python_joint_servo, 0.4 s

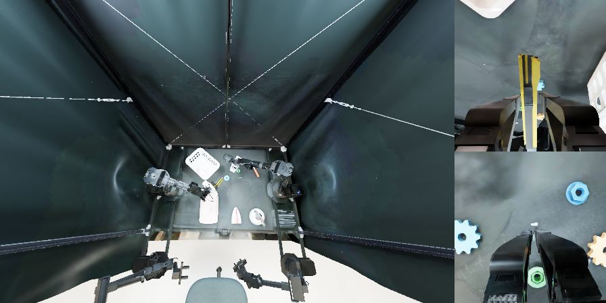R joints -28 15 20 0 29 -1, 209 -48 61, 19 39 -90, 90 -44 1, 2. L joints -13 2 33 43 44 92, 18 73 107, 41 -40 -82, 70 71 0, 20. Camera -241 1 1259, 45 -1 -89, 1 -100 2
right.servo_j([-0.484, 0.261, 0.352, 0.001, 0.503, -0.014])
right.gripper.move(0.002)
left.servo_j([-0.219, 0.028, 0.583, 0.747, 0.762, 1.609])
left.gripper.move(0.020)

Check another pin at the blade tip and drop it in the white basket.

right.servo_j([-0.412, 0.129, 0.290, 0.175, 0.716, -0.377])
right.gripper.move(0.000)
left.gripper.move(0.000)
